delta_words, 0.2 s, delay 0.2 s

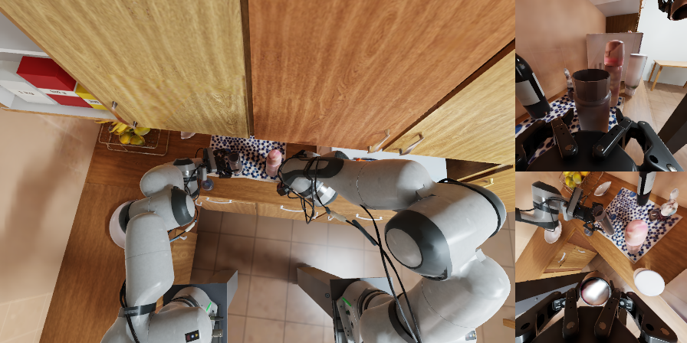R 111 1112 233, -43 90 -5, 71 37 60, 59. L -104 1324 412, 91 34 25, 27 0 -96, 89. Camera 1457, 0 96 26, 100 0 0

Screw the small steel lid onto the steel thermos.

R right 0 close 40 L right 11 down 5 away 5 tipaway 0 close 40
